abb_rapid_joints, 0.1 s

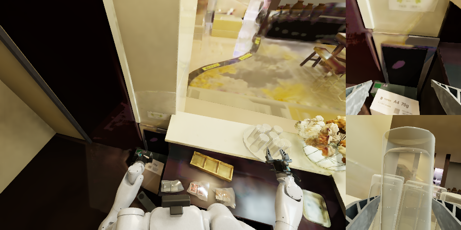R joints 33 32 -31 -80 73 -19 36, 370 -643 388, 98 -1 20, -4 -99 16, 62. L joints 96 -56 -83 -127 -52 52 29, 464 198 166, 82 -11 -55, -13 -99 1, 83. Camera -47 29 1228, 64 -4 -76, -4 -100 2
T_ROB_R: MoveAbsJ [33.4,32.0,-30.8,-79.5,73.3,-19.1,35.7], vmax, fine, tool0;
T_ROB_R: g_MoveTo 62.0;
T_ROB_L: MoveAbsJ [95.9,-56.3,-82.6,-126.8,-51.8,51.7,29.0], vmax, fine, tool0;
T_ROB_L: g_MoveTo 82.6;

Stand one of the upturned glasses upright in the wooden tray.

T_ROB_R: MoveAbsJ [29.4,37.9,-26.2,-89.6,60.1,-25.4,27.5], vmax, fine, tool0;
T_ROB_R: g_MoveTo 20.8;
